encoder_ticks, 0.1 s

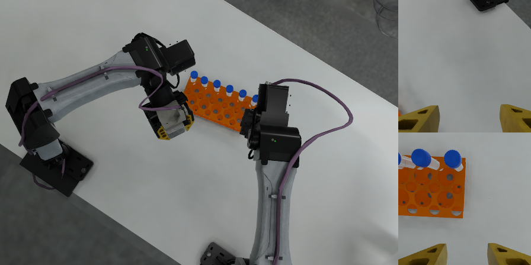R joints 28 109 106 -72 4 12, 372 -125 185, 26 7 -96, 27 -96 1, 31. L joints -28 111 96 -83 51 93, 244 38 186, -44 -65 -62, -87 49 10, 46. Camera 211 -50 971, 8 5 -100, 55 -84 0
2368,3291,3258,1229,2090,2184,31,1732,3309,3141,1105,2631,3104,46

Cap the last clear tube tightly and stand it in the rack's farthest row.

2365,3247,3242,1219,2088,2183,31,1732,3309,3141,1105,2631,3104,46
